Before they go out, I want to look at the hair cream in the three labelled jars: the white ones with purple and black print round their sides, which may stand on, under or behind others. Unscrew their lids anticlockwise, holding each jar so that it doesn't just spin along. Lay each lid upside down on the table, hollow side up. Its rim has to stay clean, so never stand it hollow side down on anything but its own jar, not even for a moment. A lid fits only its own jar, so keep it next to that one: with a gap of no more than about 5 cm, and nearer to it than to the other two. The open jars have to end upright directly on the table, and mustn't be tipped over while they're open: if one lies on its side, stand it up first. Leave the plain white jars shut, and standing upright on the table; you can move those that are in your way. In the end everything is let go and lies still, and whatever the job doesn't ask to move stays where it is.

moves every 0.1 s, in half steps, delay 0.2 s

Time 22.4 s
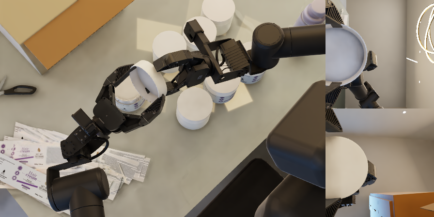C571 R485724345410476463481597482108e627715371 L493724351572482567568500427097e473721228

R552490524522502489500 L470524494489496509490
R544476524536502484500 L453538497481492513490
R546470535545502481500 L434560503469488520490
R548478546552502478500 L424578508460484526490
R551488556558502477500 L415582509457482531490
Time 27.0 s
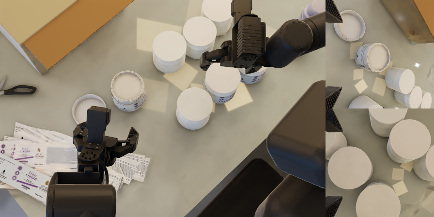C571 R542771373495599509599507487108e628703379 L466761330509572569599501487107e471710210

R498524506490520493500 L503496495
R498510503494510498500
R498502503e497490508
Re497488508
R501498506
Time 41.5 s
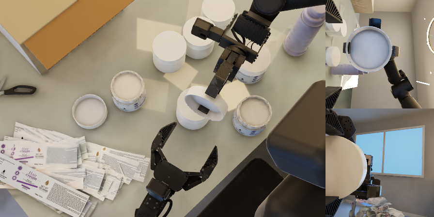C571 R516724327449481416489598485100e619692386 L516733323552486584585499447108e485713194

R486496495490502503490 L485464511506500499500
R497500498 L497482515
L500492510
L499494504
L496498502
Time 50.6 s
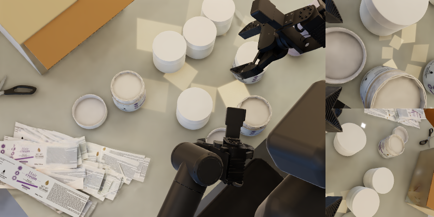C571 R545749377444582512540514590108e659668372 L540792328505591542599500487108e491735238

R552526534479552481500 L425436489513500499500e422454462
R552524534479552481500 L400442489516500502500
R552526534479552481500 L386446486516498502500
R549526532479552481500 L386448486517498500500
R538536522479550481500 L379448484519498501500
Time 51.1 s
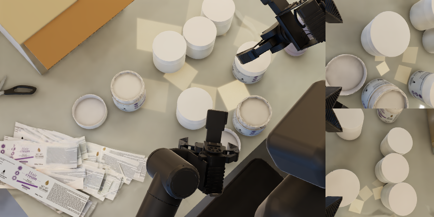C571 R557755385465592517577518561108e658669373 L523779325508586551599499487108e479724227

R527544517478550482500 L385450480517500500500
R515558503478552482500 L386450478517500500500
R506566499479552481500 L385452480517498500500
R500568490478546482500 L394458477514498500500
R500562493480544483500 L401464477512498501500
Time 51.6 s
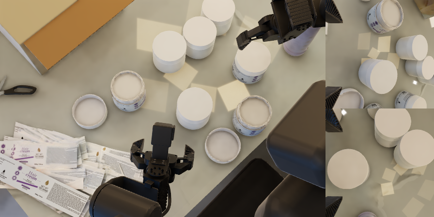C571 R564767390489599510599510513108e652675377 L493765321510575565599499487108e468700205

R500544493485530487500 L429478482507498500500
R499530494491518491500e478530507 L452488488504498501500
R498514499495510497500e490522500 L482496495
R496506495 L492500497
hold
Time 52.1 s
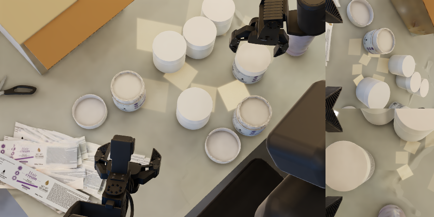C571 R565777389500600500599500487108e643682381 L478759318509570570599500487108e466682196

hold
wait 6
R500504500
R500508500
R500518500
R501526498
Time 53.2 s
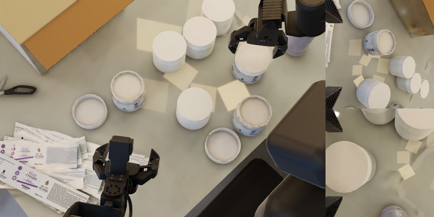C571 R564778389500600499599500487108e643683381 L478759318509570570599500488108e466681195

R504532498
R504534498
R504530498
R504526498
R503518500
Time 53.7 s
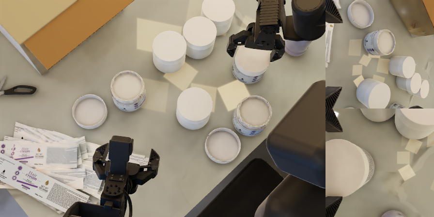C571 R564784388500600500599500487108e641686381 L478759318509570570599500488108e466681195

R503514500
R503508500
R503504500
hold
hold
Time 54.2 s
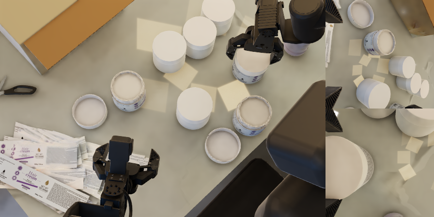C571 R564787388500600499599500487108e640687381 L478759318509570570599500488108e466681195

R502502501501498498460
R502502501501500498460
R500500500500500500460
R501500498500500500460
R500500500500500500460
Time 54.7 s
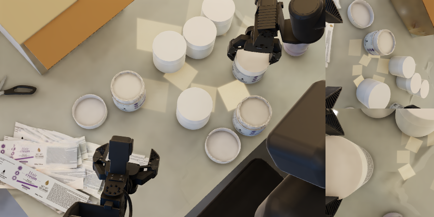C571 R564787389500600500599500487100e640687381 L478759318509570570599500488108e466681195

R500500500500500500460
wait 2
R501492498 L514504490506496502500
R501484498 L527510482513492502500
R491460491 L563530456523486499500
R487464498 L552528461517490497500
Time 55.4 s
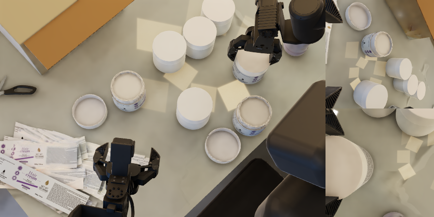C571 R565787388501600499599499487100e641686381 L479758317505566575600503491108e467680194

R479452495 L575542442519488491500
R473430479 L582530443540476502500
R458410463 L618560412543472494500
R448406456502498504490 L607574421537474492500
R447406450 L590588431529478494500
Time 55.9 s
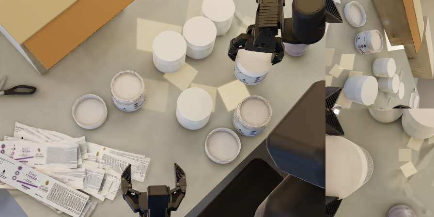C571 R561771380503600499599497486100e639685382 L499765304486532594599504513108e477690189

R444408448503498507490 L553598459518486498500
R445412446503498507490 L529612476507494497500
R440434439 L509584491e559560510
R433452431 L504558498e541536507
R432472420 L497526498
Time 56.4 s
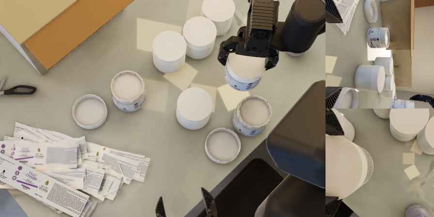C571 R549753365501600499599499485100e624684386 L509786296479520596598499522108e494714188

R431484417 L498508499
R432492413
R432492413
R431492414
R431494414
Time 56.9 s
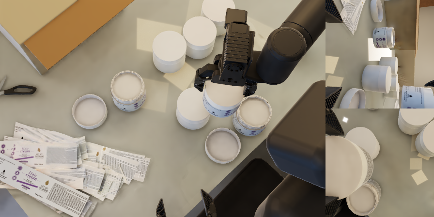C571 R532751343500600500599500486100e595684386 L509789296478521595597500522108e498717188

R434510420
R440524426
R450548433e421520452
R456566437e437532451
R461576444
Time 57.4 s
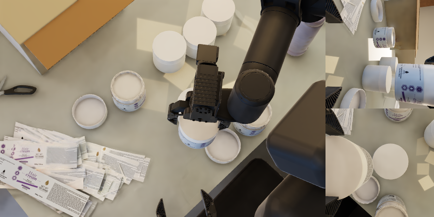C571 R518757326499600500599501487100e571688377 L509789296478521595597500522108e498717188

R460580442
R465578446
R465576449
R475566463
R484554471
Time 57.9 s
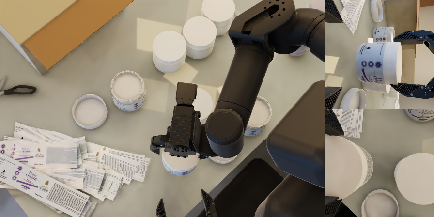C571 R508779312500600501599500487100e561699364 L509789296478521595597500522108e498717188

R492538487
R496526492e509528487
R497512498e509520494
R500506497
hold
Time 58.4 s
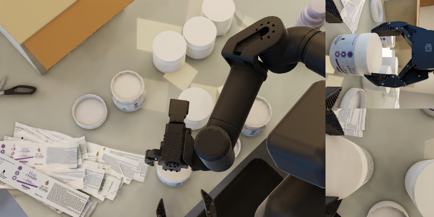C571 R506787309500600501599500487100e560706358 L509789296478521595597500522108e498717188

hold
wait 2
L499502504
L498502510
L492506526
L486508537
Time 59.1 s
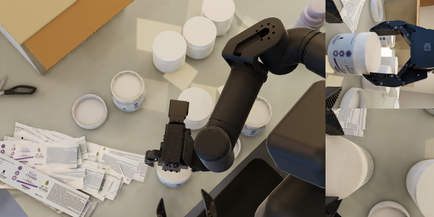C571 R506787309500600500599500487100e560706358 L509789298479521595598500522108e498718190

L485508548
L484512555
L484510557
L484510555
L486508544
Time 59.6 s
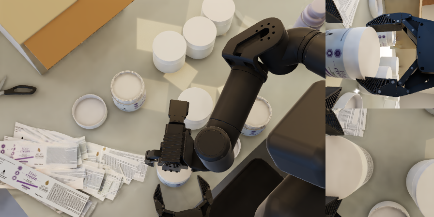C571 R506787309500600500599500487100e560706358 L506792309479521595598500522108e499722194

L487506535
L491506523
L495502514
L497502505
hold
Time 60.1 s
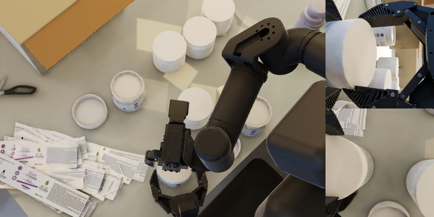C571 R506787309500600500599500487100e560706358 L504793317478520596598500522108e499726198

hold
hold
L500502500500500500460
L500502500500500500460
L500500500500500500460
L500498500500500500460
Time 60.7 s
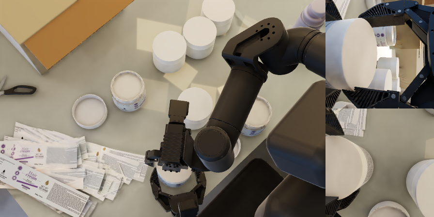C571 R506787309500600500599500487100e560706358 L504793317478520595597500522099e499726198

L500498500500500500460
L500498500500500500460
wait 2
R500500500500492500490
R500500500500484500490
R500500500500468500490
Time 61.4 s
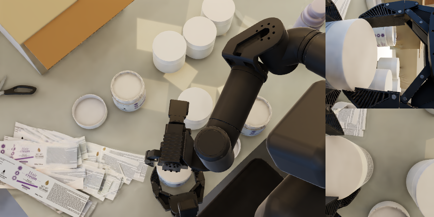C571 R506787309500600500599500489100e560706359 L504793317478521595597500522099e499726198

R502500501500454500490
R500500503500444500490
R500498503500438500490
R500498503501438498490
R500498503503440500490e504480515
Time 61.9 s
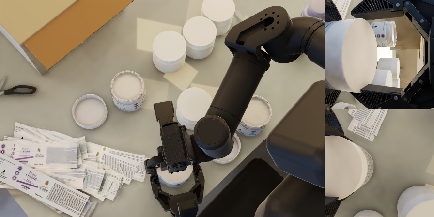C571 R506787309500600499593500538100e561700364 L504793317478521595597500523099e499726198

R500498503502440501490e504484512
R500498503500442500490
R500498503500440500490
R498498503500440500490
R498498503503440500490e485484494
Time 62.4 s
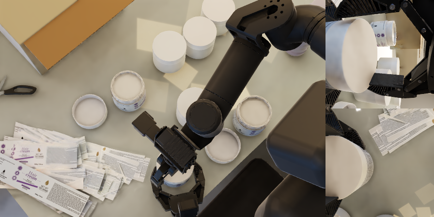C571 R506787309500600499563501578100e561694367 L504793317478521595598500522099e499726198

R498496503503440500490e485492490
R497496500500442500490
R496494502500442500490
R496482502502454501490
R496470502502466501490e495500494
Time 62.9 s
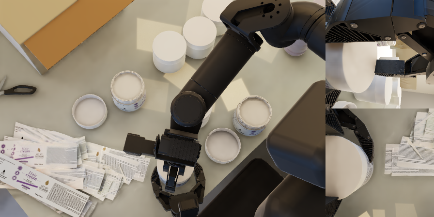C571 R507787309500600499508501600100e557689365 L504793317479521595598500522099e499726198

R496460502502482501490e506508502
R496456499500496500490
R497464500
R494472501
R496484502e507504505
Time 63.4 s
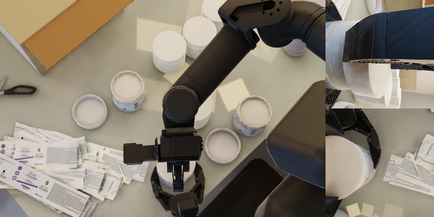C571 R507779309501600500495500600100e555687365 L504793317478521595597500522099e499726198

R496492502e505508503
hold
R497498500
R497496500
R497496500
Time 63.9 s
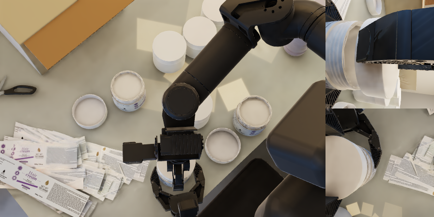C571 R506777309500600500495500600100e556687365 L504793317478521595597500522099e499726198

hold
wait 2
R498490499493502503490 L500500500500500500514
R498480499487504505490 L500500500500500500509
R497458500473510510490 L503498492500500500508
R498440499461514517490 L505502482497500500505
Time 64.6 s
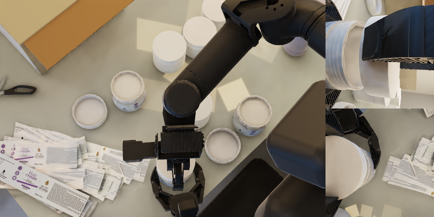C571 R506774309497600492498508600100e563687370 L504792317478520596597500522104e499725197

R498426503456518521490e602518564 L510490458
R500420500452518520490e609524554 L515482440
R500418497449518520490 L515464440500510497500
R499418502449518520490 L514448449503520495500
R500418500449518520490 L501422471510530497500
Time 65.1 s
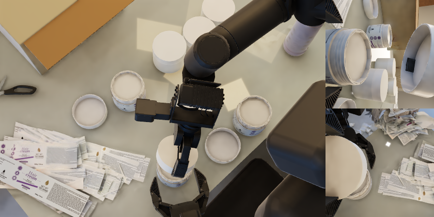C571 R505754308476585453507550587100e585690382 L506784307483518597599499517108e493717193

R500420503451520522490 L495406489513540495500
R500420503450520519490 L482392505516546494500
R500422503450518519490 L480388511517548497500
R490432510450518519490e577536488 L475390514517546497500
R485446518450520519490e565542480 L470398518517546497500
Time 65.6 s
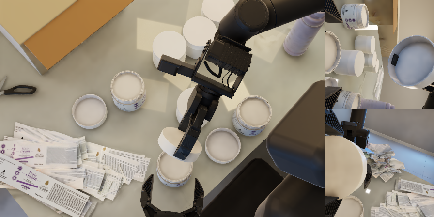C571 R504731307453549426505585553100e607696385 L505757306524504597597494476108e480703191

R469472534450520519490 L452422530518546498500
R459494547450520519490 L436442543518544498500
R453518553450520516490 L421462557517540497500
R451534549450518516490 L415470565517538497500e496584583
R455544544454516514490 L436476563513528499500e500570580
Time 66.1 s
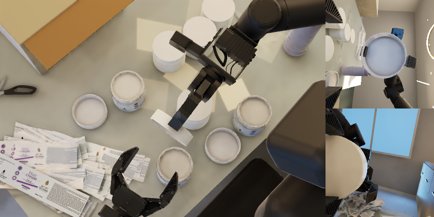C571 R496725316436506423493599514100e615705380 L494741313560489579579496439108e473702199

R459546537456516513490 L455476557510518497500
R471538524469512510490 L483488535504510498500
R482532512480506503490 L498494523
R491514506492502501490 L503502510
R497508500e498512489 L503502502
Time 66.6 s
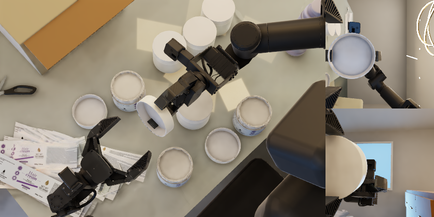C571 R487732325429474434481597483100e611717373 L486736324572483567568501427108e472714213

R500502497e501510491 L502504501
L502506501
L500506500
L500506500
L500504500
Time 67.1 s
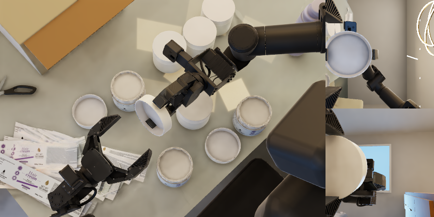C571 R487733325429474434481597483100e609719371 L486736324573482567568501426108e472714213

hold
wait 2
L504500505
L509498509
L518496515
L526492523
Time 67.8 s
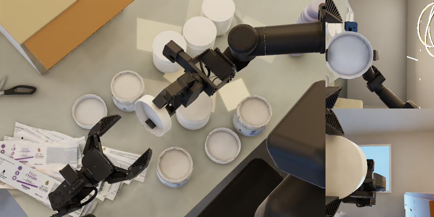C571 R487733325429474434481597482100e609719371 L487736326572483567568500427108e472714214

L530490523
L530490523
L528492522
L527492521
L518494515
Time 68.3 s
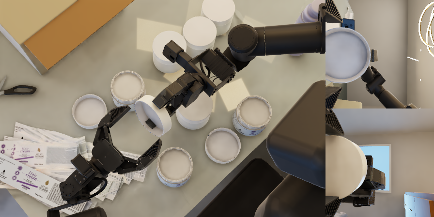C571 R487733325429474434481597482100e609719371 L494735332572483567568500427108e472715215

L511494508
L505496503
hold
hold
hold
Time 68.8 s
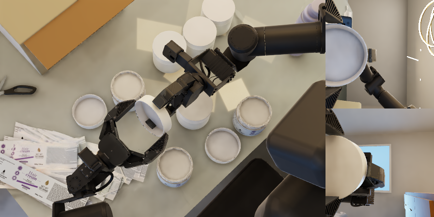C571 R487733325429474434481597482100e609719371 L496734333572483567568500427108e472716216

L502500501500500500460
L502500501500500500460
L501500498500500500460
L500500500500500500460
L500500500500500500460
L500500500500500500460
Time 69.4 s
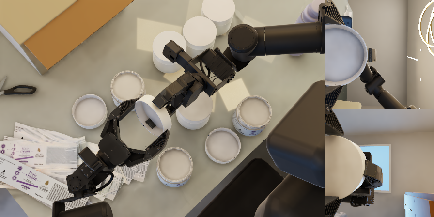C571 R487733325429474434481597482100e609719371 L496734333572483567568500427099e472716216

hold
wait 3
R500500500500500500514
R500500500500500500508
R500500500500500500507
hold
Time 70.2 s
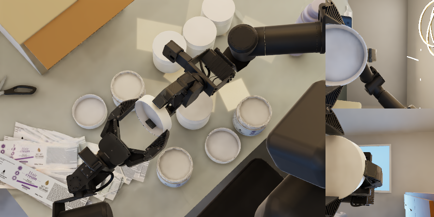C571 R487733325429474434481597482105e609719371 L496734333572483567568500427099e472716216

hold
hold
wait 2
R510504507 L498500499
R517506514
R535512534506502499500 L494504491499500502490
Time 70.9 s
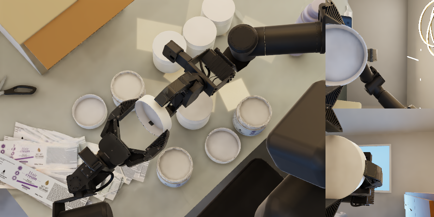C571 R488733325429474434481596482108e611718372 L496734333572483567568500427099e472715215

R547512548508502499500 L490510483496498502490
R554496552521502498500 L487530459485494511490
R553478550536502498500 L489548439475492519490
R554460552550502498500 L494568415463490528490
R551454553558502497500 L502580403454490534490
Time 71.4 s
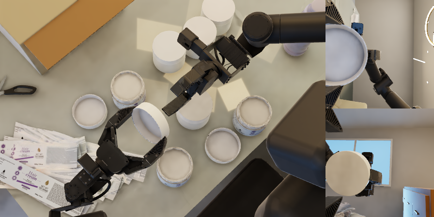C571 R500733336428489431484599502108e623708376 L493742324570500572572498430099e470704207

R552460554558502497500 L503584395451490534490
R555474554558502497500e569428507 L505582396451488534490
R555500554560502498500e564438499 L506584394451488534490
R553516550558502497500 L506580394453490533490
R551540543558504494500 L507586407453488533490
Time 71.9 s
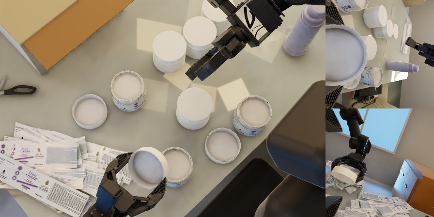C571 R514730350427528438488584553108e639691380 L492764298551552568581496442099e468680193

R546554539558502497500 L506590421453488533490
R546564535558502494500 L510596451455490529490
R546566532558502494500 L506600477459490530490
R546566528558502494500 L509584501473494520490
R546568528556502493500 L509570509484496513490
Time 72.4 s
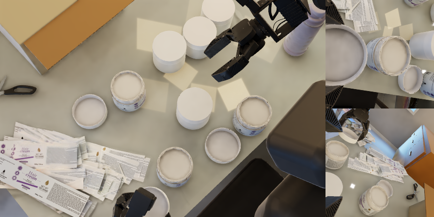C571 R524743362427557463492547588108e650680377 L491789283525586544588498453099e468674192

R544564524551500494500 L497552508493496507490
R541560522546500493500 L502536504
R532546510531502495500 L497524498
R522528501517500497500 L502514497
R513514499508500499500 L501506498e508510496
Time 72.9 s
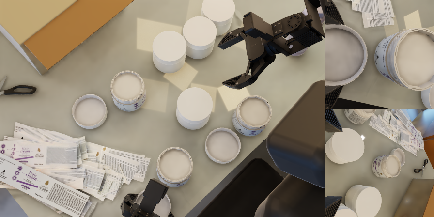C571 R533758370429570494495504600108e655675374 L492801284520590538589500454099e469690195

R507506497 L501504498e506508495
R502502497
hold
hold
hold
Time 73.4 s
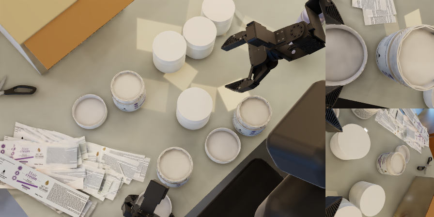C571 R534759370429571497495500600108e656675374 L492802284520590538589500454099e470692194

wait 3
L500500500499500502514
L500500500499500502509
L502498501500500500508
L499498502500500500505
hold
hold
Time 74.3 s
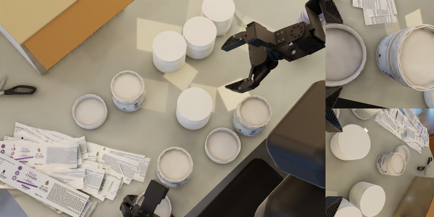C571 R534759370429571497495500600108e656674374 L492802284520591537589500454107e470692194

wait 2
L501490498
L501480498
L495456497
L493438495
L481424482506496502500
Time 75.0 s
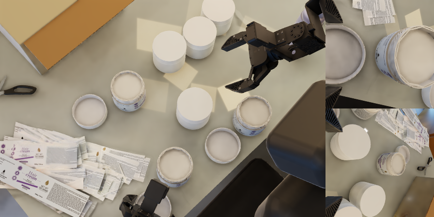C571 R534759370429571497495500600108e656674374 L493797283520591537589499455108e470685194

L474420467510492500500
L461424441508486499500
L455426425512482496500
L451436417512480496500
L451446417510478497500
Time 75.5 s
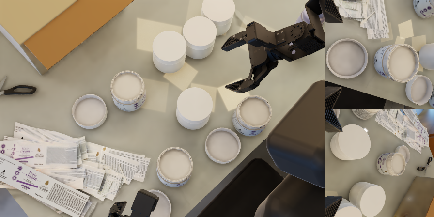C571 R534759370429571497495500600108e656674374 L484774273517585550594502465108e470654192

L464462440507484497500
L476478458504490498500
L489490480
L495500489
hold
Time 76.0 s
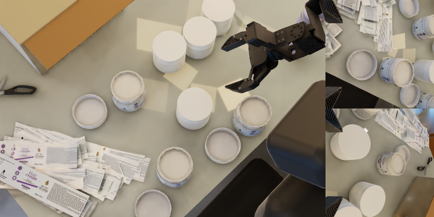C571 R534759370429571497495500600108e656674374 L477766263513581556597502475108e476637193

hold
hold
hold
hold
hold
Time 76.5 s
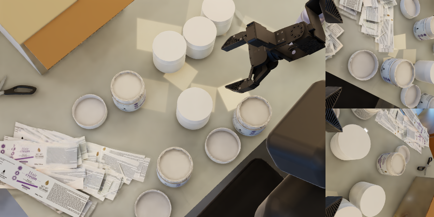C571 R534759370429571497495500600108e656674374 L477766263513582556597502475108e476636193

hold
hold
hold
hold
hold
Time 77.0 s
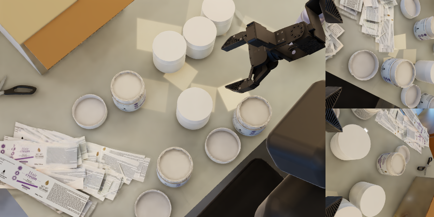C571 R534759370429571497495500600108e656674374 L477766262513582556597502475108e476636193

hold
